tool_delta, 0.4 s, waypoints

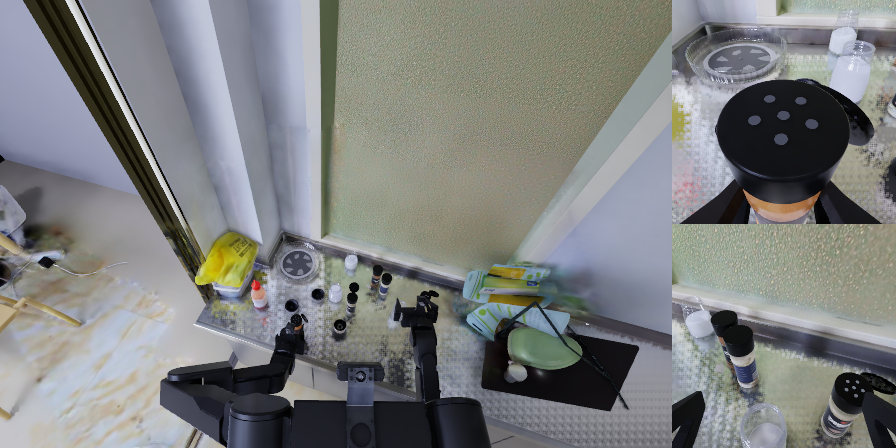R 298 1095 557, -1 32 95, 100 -1 2, 99. L -109 1193 502, 20 33 92, 98 0 -21, 37. Camera 1275, 2 77 64, 100 -3 0

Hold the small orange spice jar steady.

R500500500 L474505499499499500492
